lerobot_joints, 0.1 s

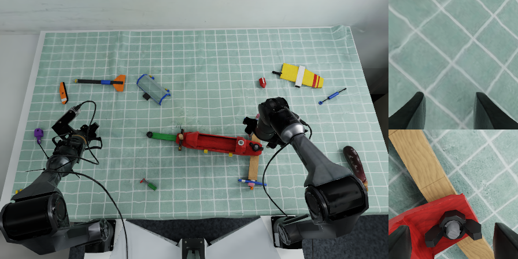R joints 16 95 -65 -5 66 57, 283 -230 101, -2 -8 -100, -61 -79 8, 59. L joints 13 89 -35 26 6 -58, 327 382 51, 52 18 -83, 63 -74 23, 34. Camera 6 0 928, 36 -1 -93, -2 -100 0
{"right_j1.pos": 16.5, "right_j2.pos": 94.8, "right_j3.pos": -64.5, "right_j4.pos": -5.0, "right_j5.pos": 66.1, "right_j6.pos": 56.9, "right_grip.pos": 57, "left_j1.pos": 12.8, "left_j2.pos": 88.8, "left_j3.pos": -34.6, "left_j4.pos": 25.6, "left_j5.pos": 6.5, "left_j6.pos": -57.7, "left_grip.pos": 33}

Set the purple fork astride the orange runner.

{"right_j1.pos": 16.5, "right_j2.pos": 94.8, "right_j3.pos": -64.5, "right_j4.pos": -5.0, "right_j5.pos": 66.1, "right_j6.pos": 56.9, "right_grip.pos": 57, "left_j1.pos": 20.1, "left_j2.pos": 90.3, "left_j3.pos": -33.6, "left_j4.pos": 30.7, "left_j5.pos": -1.2, "left_j6.pos": -52.7, "left_grip.pos": 33}
